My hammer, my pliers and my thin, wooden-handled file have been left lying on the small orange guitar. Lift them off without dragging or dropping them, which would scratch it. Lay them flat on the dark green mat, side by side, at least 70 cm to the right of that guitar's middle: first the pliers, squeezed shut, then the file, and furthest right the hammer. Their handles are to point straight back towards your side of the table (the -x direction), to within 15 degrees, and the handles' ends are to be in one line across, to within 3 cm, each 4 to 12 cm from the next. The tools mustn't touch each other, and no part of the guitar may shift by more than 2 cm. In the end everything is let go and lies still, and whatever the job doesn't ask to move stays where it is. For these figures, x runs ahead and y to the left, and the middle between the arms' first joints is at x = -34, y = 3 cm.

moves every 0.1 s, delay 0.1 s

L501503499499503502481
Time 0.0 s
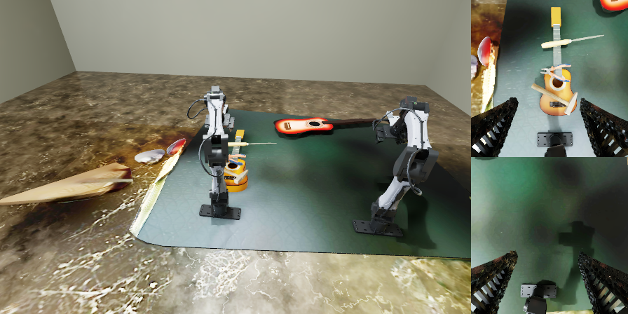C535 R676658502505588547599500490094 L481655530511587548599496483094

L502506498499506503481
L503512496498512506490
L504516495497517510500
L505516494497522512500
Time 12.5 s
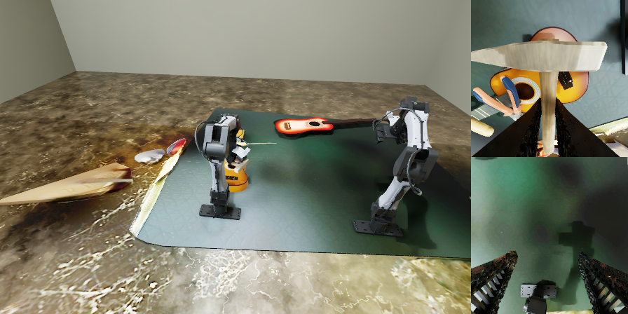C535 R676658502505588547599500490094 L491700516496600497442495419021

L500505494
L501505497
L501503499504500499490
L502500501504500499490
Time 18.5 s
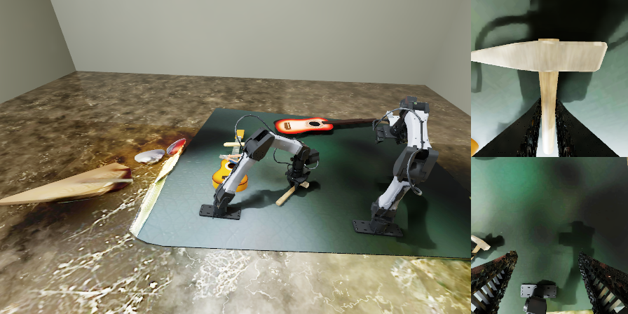C535 R676658502505588547599500490094 L577726496502600497573497432021

L502506499498498501490
L502506499
L501506500
L501506500
L501506500
L501506500
L501506500
L501506500
L502505500
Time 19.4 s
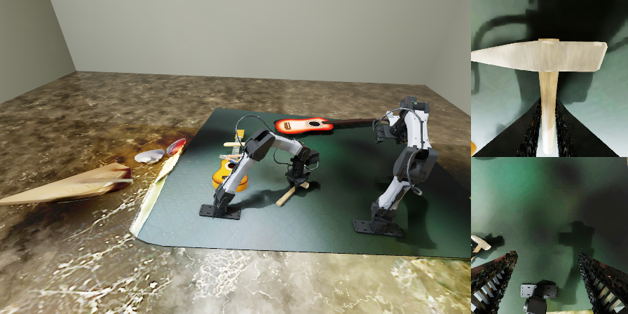C535 R676658502505588547599500490094 L577727496501600497573497432021

L502502500
L502500501
L502500501
L502500501
L502500501
L502500501
L502500501
hold
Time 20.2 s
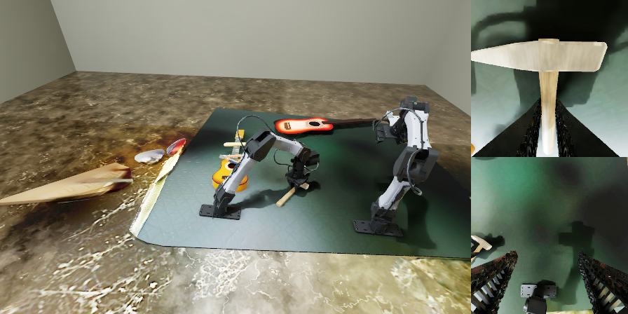C535 R676658502505588547599500490094 L577728496500600496574497433021

hold
hold
hold
R500500500500500500481 L500500500500500500535
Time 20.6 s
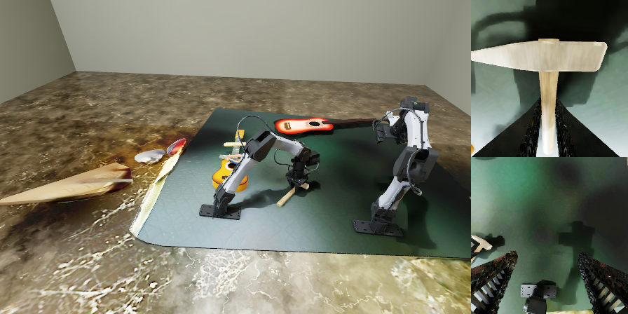C535 R676658502505588547599500490094 L577728496501600496574497433021

R500500500500500500481 L500500500500500500535
R500500500500500500490 L500500500500500501527
L496503498
L495504498
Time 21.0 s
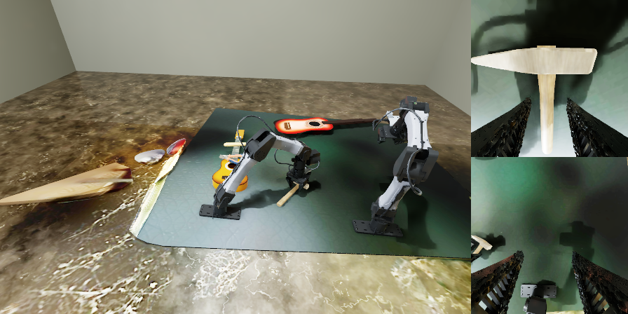C535 R676658502505588547599500490076 L579727496503600497574496433055

L494505498
R494503500500500502500 L494495498
R488507500499501503500 L494485498
R479512499498502506500 L490472501500502502500
